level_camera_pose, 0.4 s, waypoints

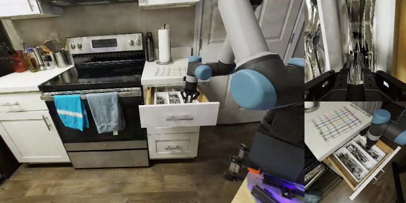R 219 492 911, -8 100 1, 99 8 -8, 17. Camera 355, -3 46 89, 100 6 0
R555623478492600501599508492017

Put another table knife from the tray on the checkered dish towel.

R555624477492600501599508492017
